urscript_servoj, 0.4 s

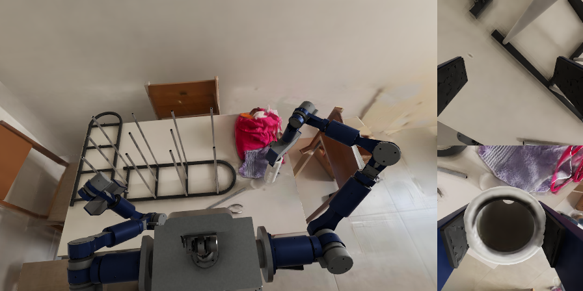R joints -124 -58 138 -98 134 77 6, 416 -322 225, 6 6 -100, 63 -78 -1, 50. L joints -118 -116 89 -143 49 144 -4, 330 409 143, 31 2 -95, 65 -73 19, 86. Camera -122 -44 1228, 54 -2 -84, -8 -100 -3
servoj([-2.1621, -1.0126, 2.4172, -1.7025, 2.3438, 1.3517, 0.1033]) # right
rq_move(107) # right
servoj([-2.0664, -2.0185, 1.5549, -2.4915, 0.8598, 2.5052, -0.0671]) # left
rq_move(0) # left

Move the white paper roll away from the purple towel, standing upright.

servoj([-1.9730, -0.8378, 2.2917, -1.8059, 2.3021, 1.4476, 0.0982]) # right
rq_move(141) # right
